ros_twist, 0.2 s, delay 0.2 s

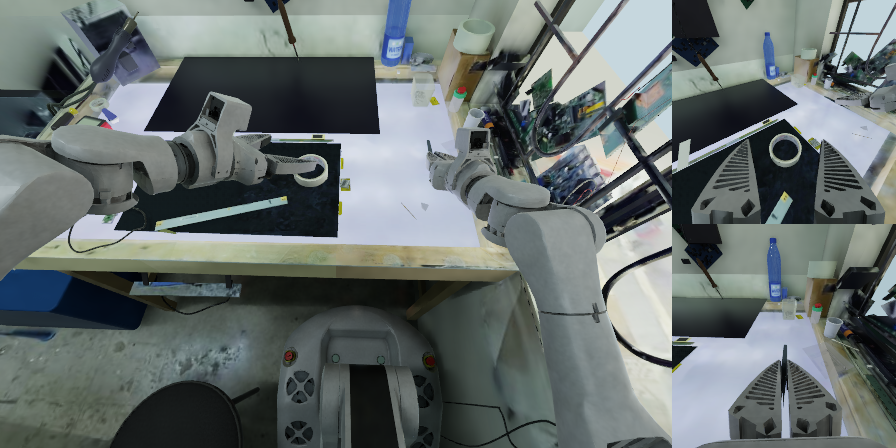R 729 -153 40, 84 6 -54, 8 -100 1, 9. L 648 194 126, 67 -46 -59, -57 -82 0, 118. Camera 233 75 551, 49 2 -87, 4 -100 -1

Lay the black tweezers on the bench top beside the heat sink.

right_twist: {linear: {x: -0.020, y: 0.057, z: 0.002}, angular: {x: -0.01, y: 0.00, z: -0.01}}
right_gripper: {position: 0.001}
left_twist: {linear: {x: 0.000, y: 0.000, z: 0.000}, angular: {x: 0.00, y: 0.00, z: 0.00}}
left_gripper: {position: 0.120}
